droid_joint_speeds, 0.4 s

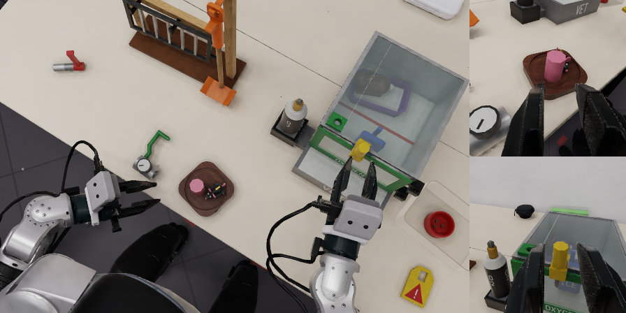R joints -31 -31 -5 -44 53 59 -25, 356 -121 227, 97 26 -1, 26 -97 4, 27. L joints 41 28 24 -44 -32 20 -49, 169 152 79, 70 -64 -32, -64 -76 12, 26. Camera 145 -36 849, 20 12 -97, 52 -85 0

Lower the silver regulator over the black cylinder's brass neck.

[0.00, 0.00, 0.00, 0.00, 0.00, 0.00, 0.00, 0.66, 0.32, 0.36, 0.95, -0.10, -1.30, 0.79, 0.47, 0.69]
